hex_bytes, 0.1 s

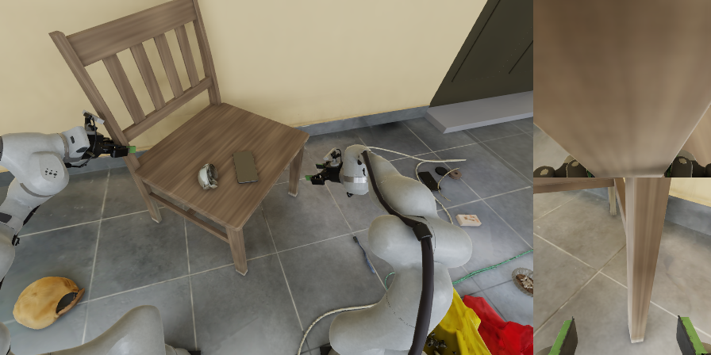R 229 886 830, -70 47 54, 61 -1 79, 87. L -490 642 713, 49 55 68, 83 -6 -56, 56. Camera 1146, 2 75 66, 100 -2 0

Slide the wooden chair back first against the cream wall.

80280E820800800800002800800800800800800D4B
